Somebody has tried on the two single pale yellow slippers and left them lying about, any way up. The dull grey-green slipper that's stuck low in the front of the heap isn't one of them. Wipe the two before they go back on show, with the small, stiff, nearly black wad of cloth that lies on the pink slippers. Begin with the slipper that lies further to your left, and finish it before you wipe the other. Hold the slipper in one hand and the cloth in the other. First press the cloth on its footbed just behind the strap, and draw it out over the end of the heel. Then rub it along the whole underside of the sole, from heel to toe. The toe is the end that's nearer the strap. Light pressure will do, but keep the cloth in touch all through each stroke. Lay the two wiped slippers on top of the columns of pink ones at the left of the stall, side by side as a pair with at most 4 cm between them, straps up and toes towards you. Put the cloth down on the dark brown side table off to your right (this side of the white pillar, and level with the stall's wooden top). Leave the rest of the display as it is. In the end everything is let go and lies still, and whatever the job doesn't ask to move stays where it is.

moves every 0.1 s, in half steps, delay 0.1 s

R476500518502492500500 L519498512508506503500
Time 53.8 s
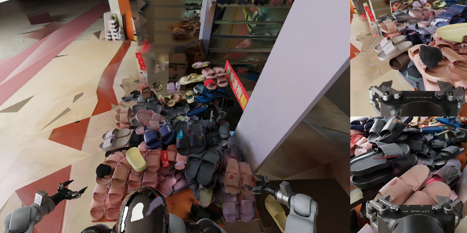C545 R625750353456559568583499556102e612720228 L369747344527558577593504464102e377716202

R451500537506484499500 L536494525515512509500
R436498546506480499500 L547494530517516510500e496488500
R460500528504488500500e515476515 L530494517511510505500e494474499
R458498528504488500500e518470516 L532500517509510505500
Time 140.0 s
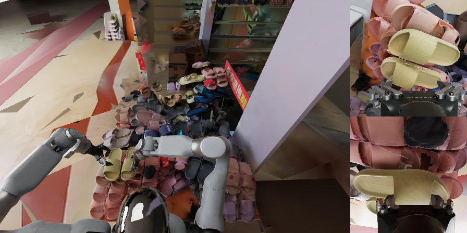C545 R436744370449586507507512401077e553643340 L415722370545587519460501592102e354655267

R498512500 L482482502502492500500e522462480
R500510500 L484486501502494500500e530452479
R500508500 L484488501502494502500
R500508502 L488492501
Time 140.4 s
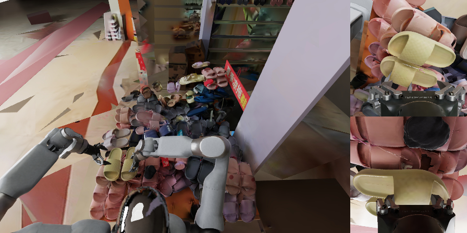C545 R435745370449586507507512401077e553644341 L412719370544587521456501590102e358649264

R498508502 L490490503500496502500e521470492
R498508500 L490490503500496502500e527462491
R498506500 L488490503502496502500
R500506500 L490494501
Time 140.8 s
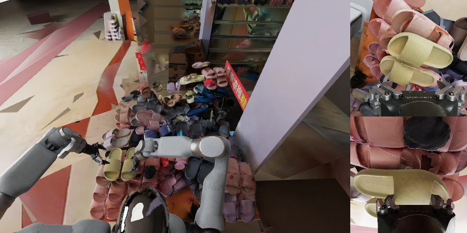C545 R435747370449586507507512401077e553645341 L410718370544587522454501589102e361645263

R500504500e507512507 L496494502e514484495
Re507510507 L498496502e514484497
L496498502
hold
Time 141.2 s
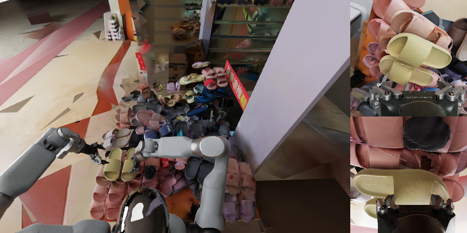C545 R435747370449586507507512401077e553646342 L409717370544587523453500588102e362643262

hold
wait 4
R500500500500500500526
R500500500500500500526
R500500502500500500522
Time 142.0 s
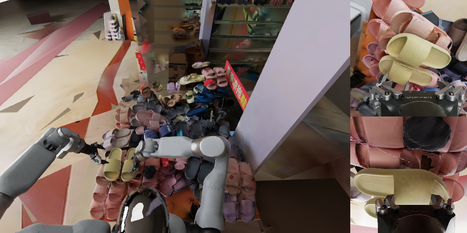C545 R435747370449586507507512401087e553646342 L409717370543587523453500588102e362643262

R500502502500500500508
hold
hold
hold
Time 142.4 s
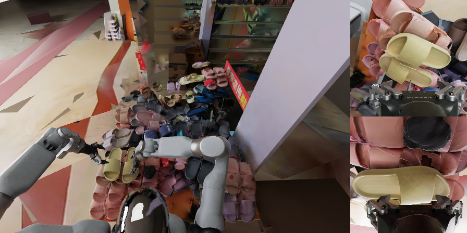C545 R435747370449586507507512401101e554646342 L409717370543587523453500588102e362643262

R508488499
R516474499
R528452497
R536440495
R552458495499506506500
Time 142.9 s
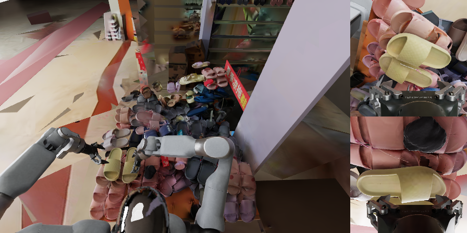C545 R440739370449586506507511401101e560643338 L409717370543587523453500588102e362643262

R564482494497510512500e577492463
R571510489495510515500e583504466
R573522487497510512500
R559524488495510509500
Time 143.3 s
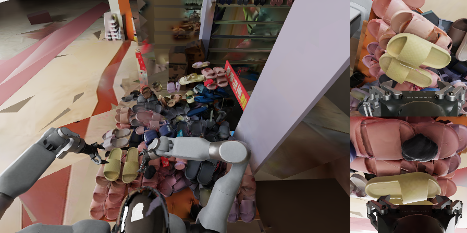C545 R451738369442581509500510401101e573643332 L409717370543587523453500588102e362643262

R555526487495508511500
R559530488495510513500
R565536486493510511500
R537524488497506506500
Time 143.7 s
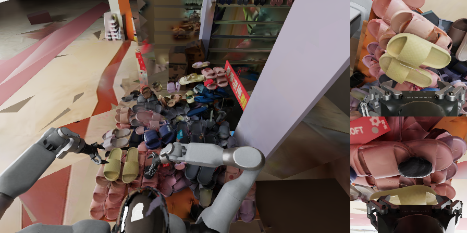C545 R463743368436576511492507401101e587648328 L409717370543587523453500588102e362643262

R529520491498506504500
R529518491499504506500
R531520491497506506500
R525516492496504504500
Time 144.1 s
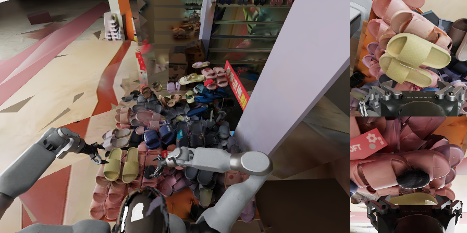C545 R470747367433573512487505401101e595653324 L409717370543587523453500588102e362643262

R519512492498502502500
R516510495498502502500
R512510495
R512508497498502502500
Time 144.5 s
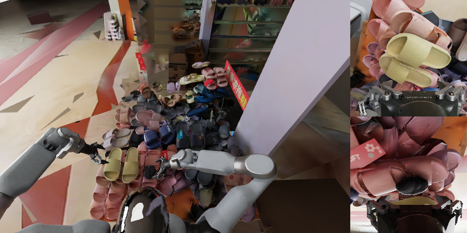C545 R473749366432572513486504401101e599656322 L409717370543587523453500588102e362643262

R512508497
R512508495498504502500
R510508495
R506504495
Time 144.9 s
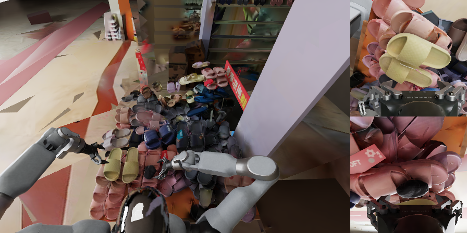C545 R476750366431572514484504401101e601657321 L409717370543587523453500588102e362643262

hold
hold
hold
R480522502502500500500
R458544506504500500500
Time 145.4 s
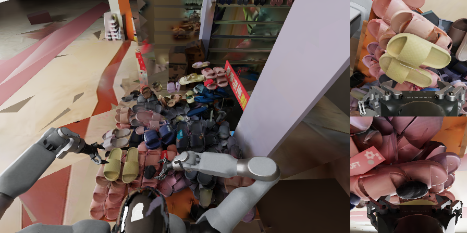C545 R475752366431571515483504402101e600658323 L409717370543587523453500588102e362643262

R468538499
R476526498
R474522506
R476524502
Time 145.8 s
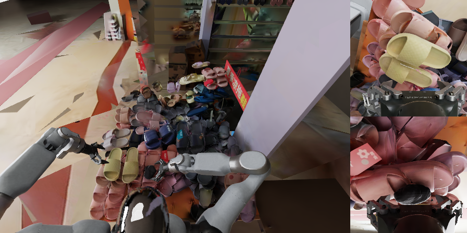C545 R469758367431571515484505401101e595659329 L409717370543587523453500588102e362643262

R480518504
R484512505
R488510503
R492504503500500500460
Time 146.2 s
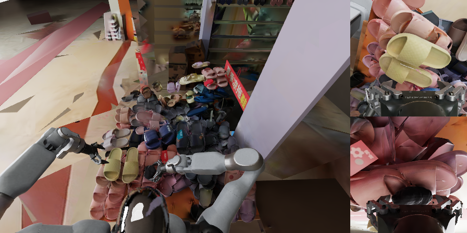C545 R466761367431571515484505401101e592660333 L409717370543587523453500588102e362643262

R496502500500500500460
R498502498500500500460
R500502498500500500471
R500502500500500500476
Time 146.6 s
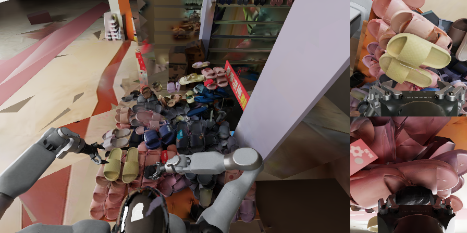C545 R466761367431571515484505401071e591661334 L409717370543587523453500588102e362643262

R500502498500498500476
R500502500500498500476
R504490498
R508478497
